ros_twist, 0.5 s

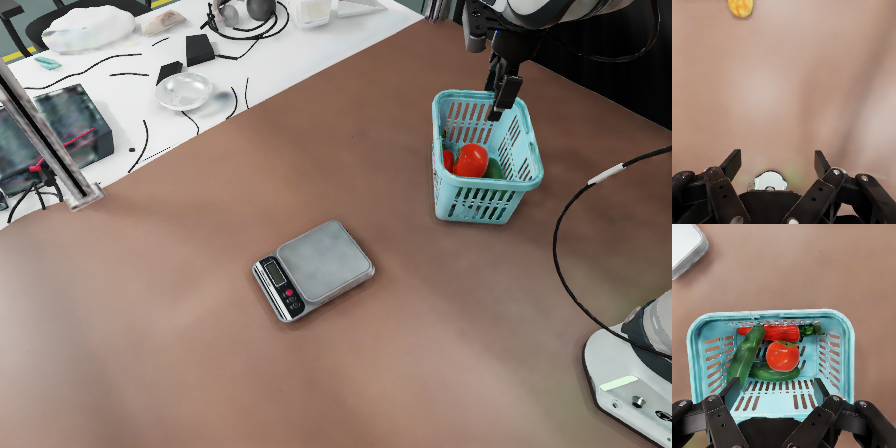R 460 -670 213, 3 3 -100, 66 -76 0, 88. L 496 547 479, -10 -2 -99, 19 -98 0, 88. Camera 149 2 739, 45 -40 -80, -66 -75 0

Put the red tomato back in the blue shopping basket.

right_twist: {linear: {x: 0.001, y: 0.000, z: 0.001}, angular: {x: 0.00, y: 0.00, z: 0.00}}
right_gripper: {position: 0.088}
left_twist: {linear: {x: 0.000, y: 0.000, z: 0.000}, angular: {x: 0.00, y: 0.00, z: 0.00}}
left_gripper: {position: 0.088}
